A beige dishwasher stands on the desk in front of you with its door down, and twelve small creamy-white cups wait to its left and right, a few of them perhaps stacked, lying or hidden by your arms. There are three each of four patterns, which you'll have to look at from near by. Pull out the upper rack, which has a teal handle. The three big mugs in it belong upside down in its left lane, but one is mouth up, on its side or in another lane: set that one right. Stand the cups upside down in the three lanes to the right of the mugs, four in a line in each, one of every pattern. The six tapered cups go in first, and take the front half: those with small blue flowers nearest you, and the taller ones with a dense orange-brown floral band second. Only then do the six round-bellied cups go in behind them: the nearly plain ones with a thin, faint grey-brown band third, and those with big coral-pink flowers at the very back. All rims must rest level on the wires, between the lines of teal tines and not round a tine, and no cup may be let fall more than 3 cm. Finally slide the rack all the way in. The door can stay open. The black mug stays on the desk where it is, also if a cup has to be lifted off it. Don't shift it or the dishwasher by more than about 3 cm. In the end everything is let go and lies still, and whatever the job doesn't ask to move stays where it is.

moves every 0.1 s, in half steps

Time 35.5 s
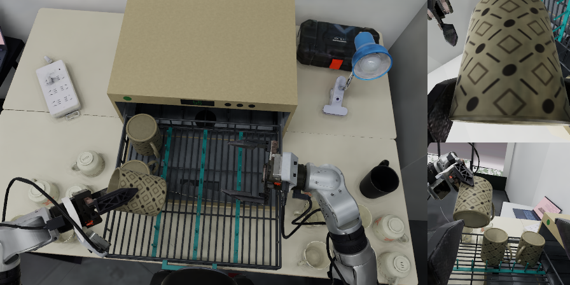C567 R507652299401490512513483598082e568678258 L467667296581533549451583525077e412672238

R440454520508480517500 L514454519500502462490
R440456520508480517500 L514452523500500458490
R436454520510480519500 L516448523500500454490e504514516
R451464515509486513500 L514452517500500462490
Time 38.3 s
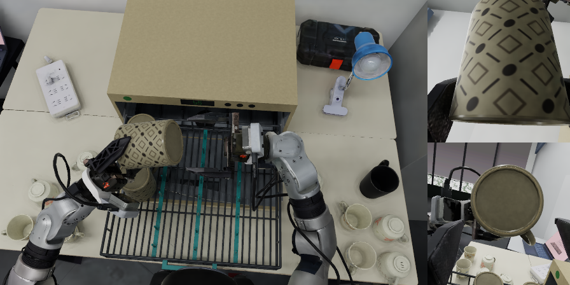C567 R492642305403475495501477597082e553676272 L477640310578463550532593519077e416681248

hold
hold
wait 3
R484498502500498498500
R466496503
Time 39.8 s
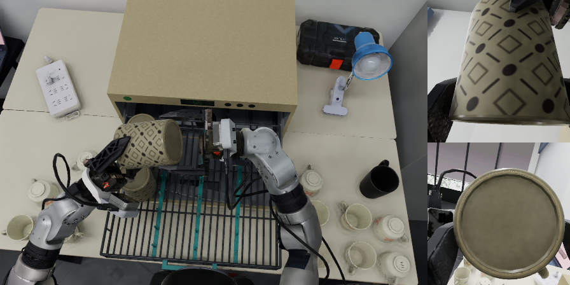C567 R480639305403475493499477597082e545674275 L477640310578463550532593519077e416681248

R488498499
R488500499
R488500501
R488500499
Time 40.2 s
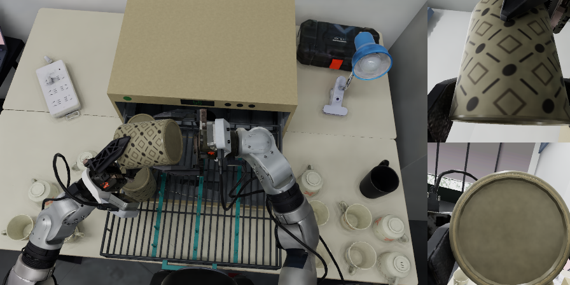C567 R478639305403475493498477597082e544673275 L477640310578463550532593519077e416681248

R492500499
R496500500500500498479
R496500500500500498479
R498500500500502500485
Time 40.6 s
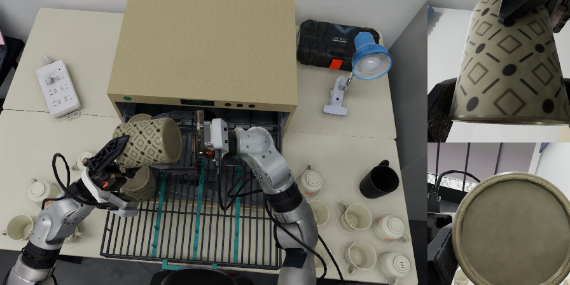C567 R477639304403476492498477597077e543673276 L477640311577462551532593519077e416681248

R500502502500502500485
R500502500500502500485
hold
hold
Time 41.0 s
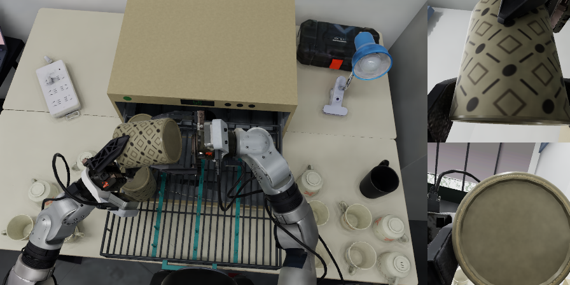C567 R477639304403475493498477597077e544673276 L477640311577462551532593519077e416681248

hold
hold
L502500500500502500514
L500500500500502500506
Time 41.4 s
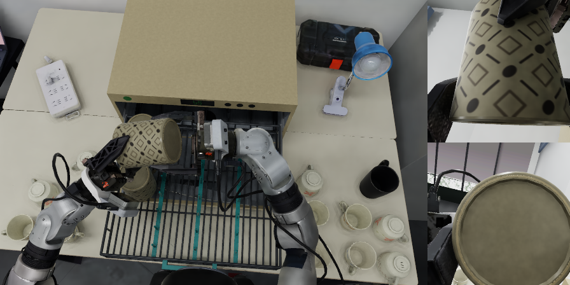C567 R477639304403476493499477597077e544673275 L477640310578463550532593519080e416681248

L500500500500502500505
L496502504
L496502504
L496502504
L490506499
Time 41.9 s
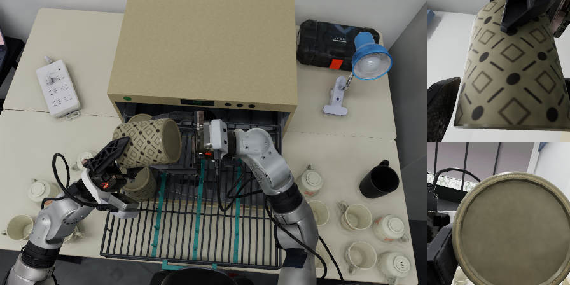C567 R477639305403476493499478597077e544673275 L477640310579463549532593519082e416681248

L483510494
L468516481
R500494500 L457518470
R500494498 L446524463501496508500
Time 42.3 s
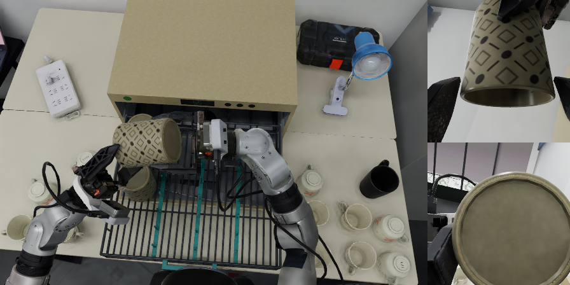C567 R477640305403476494499478598077e544674275 L471645307578464551532593517082e415683243

R500494498 L440526460502494516500
R499494494 L451520467504494518500
R499494494 L451524469498492524500
R500494496 L447538473493488533500
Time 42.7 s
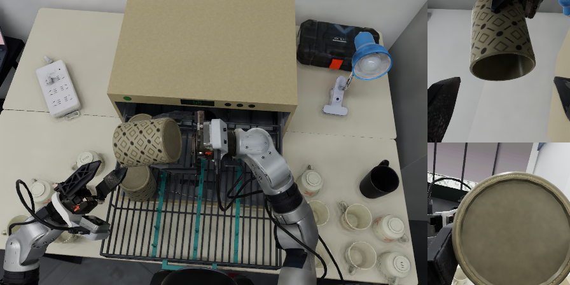C567 R477640305403476494499478598077e544674275 L462651302579474556520597517082e413684234

R500496498 L460530482493490527500
L462524484493490527500
L460536486487488531500
L454548486482486538500
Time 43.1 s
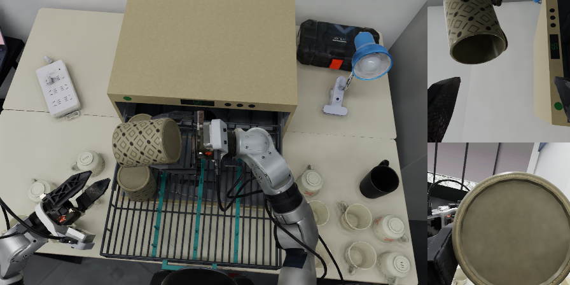C567 R477639305403476493499477597077e544673276 L454658300578493562501599511082e413682229

L456546486482488540500
L457548488478488540500
L457548490478488540500
L457548490478486538500
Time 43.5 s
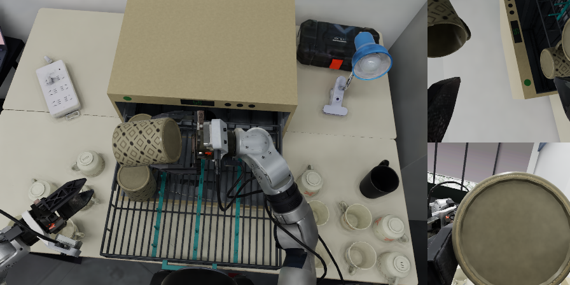C567 R477639305403476493499477597077e544673276 L446668298572519567477597498082e412678225

L457548492478488538500
L455552492476488538500
L453554492474488541500
L449558491472486541500
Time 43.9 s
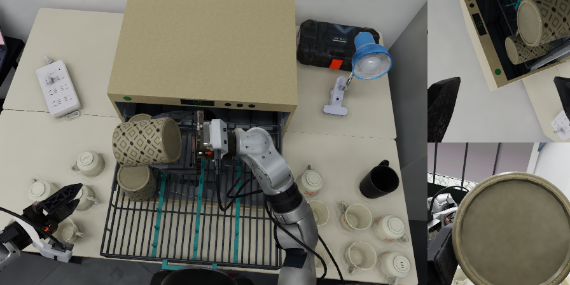C567 R477639305403476493499477597077e544673276 L438677296560543567457588483082e412674224

L449558491474486541500
L447558491474486541500
L445560489472486541500
L443562487470486541500
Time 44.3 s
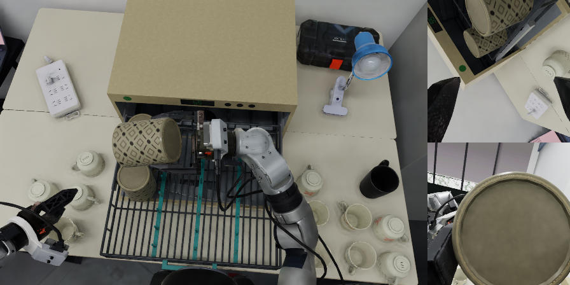C567 R477639305403476493499477597077e544673276 L429687295543564563440573467082e412672224

L438562486472486541500
L434564484472486541500
L432566482472486541500
L428568481470484539500
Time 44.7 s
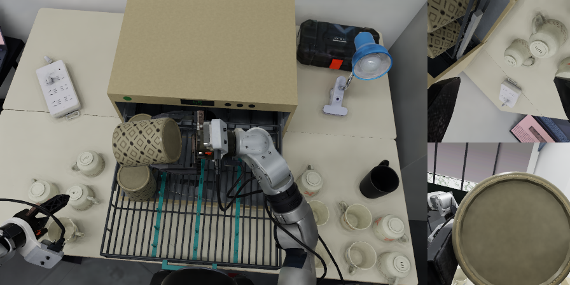C567 R477639305403476493499477597077e544673276 L418697292522580556429552454082e412670225

L428570479470484539500
L446552483477488528500
L446550481478490526500
L438554480477488528500
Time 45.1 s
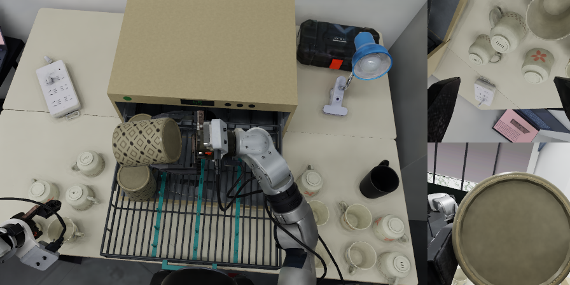C567 R477639305403476493499477597077e544673276 L408705290505588547425534444082e412671226

L442550479478490526500
L440552478476488526500
L435554474477488528500
L433556474479488528500
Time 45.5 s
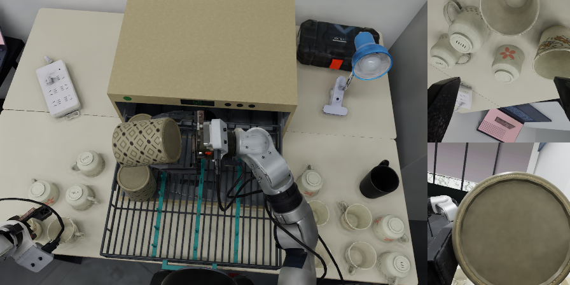C567 R477639305403476493499477597077e544673276 L398713287490592538424518437082e412672228

L437550476480488524500
L445544475482490520500
L452536476484492518500
L460528482487494515500
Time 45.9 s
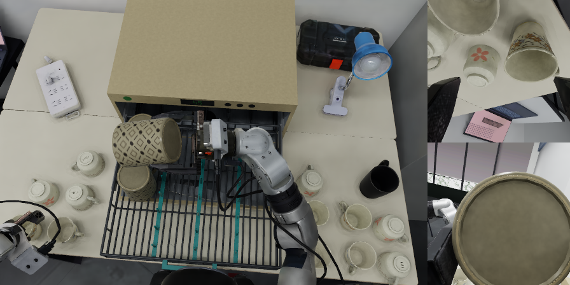C567 R477639305403476493499477597077e544673276 L390719284480593531426506433082e412673229

L466524481489494513500
L474518484491494509500
L479516486491494509500
L479514486491496509500
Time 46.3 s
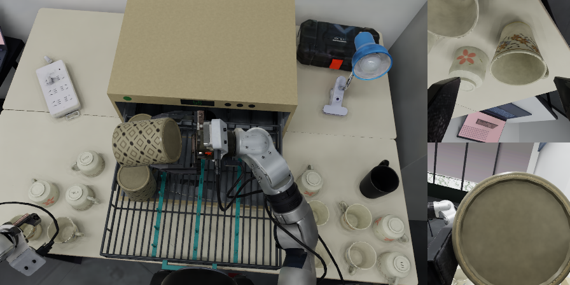C567 R477639305403476493499477597077e544673276 L387722283476593528427502431082e412674229

L479514488493496509500
L477514486493496509500
L479512488493496509500
L483510488493496507500
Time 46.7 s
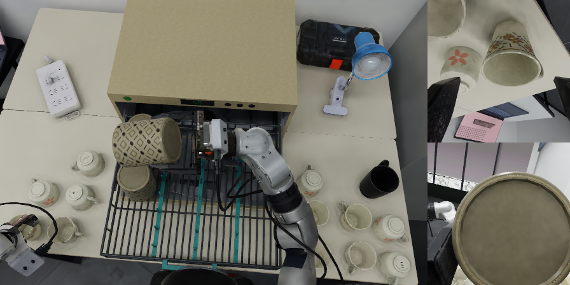C567 R477639305403476493499477597077e544673276 L384723283473593527428500431082e412674229

L489508489494498505500
L491504491494498505500
L491504491494498505500
L491504491494498505500
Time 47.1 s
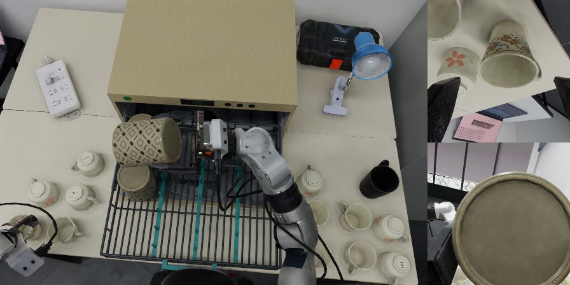C567 R477639305403476493499477597077e544673276 L384723282473593526428499430082e412674230

L493502493
L495500494
L498500496
hold
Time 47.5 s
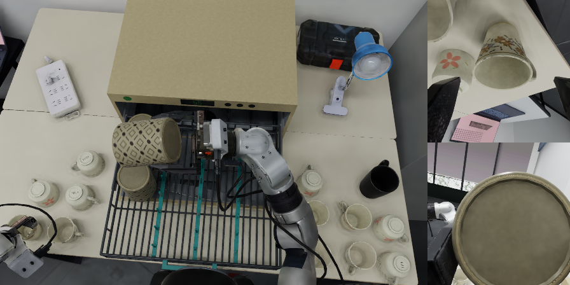C567 R477639305403476493499477597077e544673275 L383724281471593524429496430082e412674229

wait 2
R510496499
R520492498
R531498491499498492490
R537504484498496484490
R536518474498492474490
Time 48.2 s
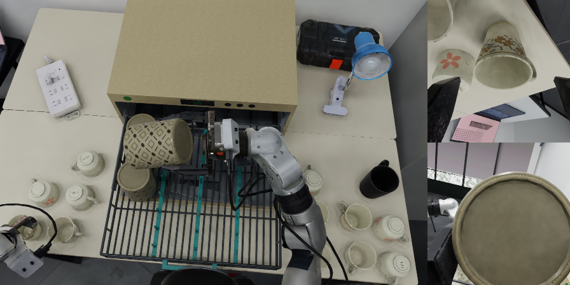C567 R483639304402481493497478598077e548672274 L383724281471593524429496430082e412674229

R531526469497492468490
R517540464498490462490
R505552463500490458490
R487564465500492456490
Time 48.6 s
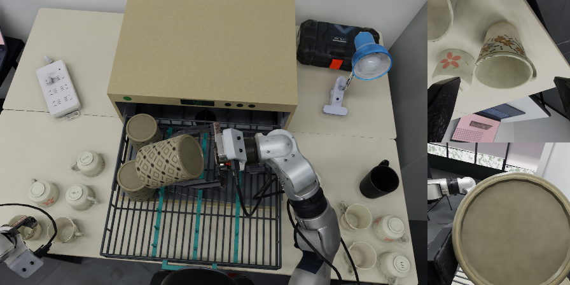C567 R486645297401502487487481597077e552668273 L383724281471593524429496430082e412674229

R479572470502494454490
R467578473502496454490
R462578478504496455490
R471558487503500468490
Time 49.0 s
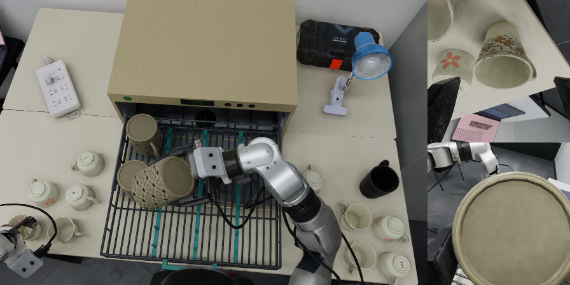C567 R481656292405526481477484596077e551666273 L383724281471593524429496430082e412674229

R467556489503500470490
R463560491503502470490
R463556491503500472490
R463558493503502470490
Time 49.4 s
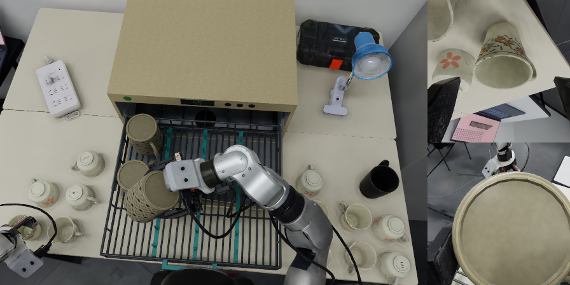C567 R474665288411541479472488595077e546664275 L383724281471593524429496430082e412674229

R459558494505502467490
R463552493505502469490
R466554497505504469490
R462558500505504465490
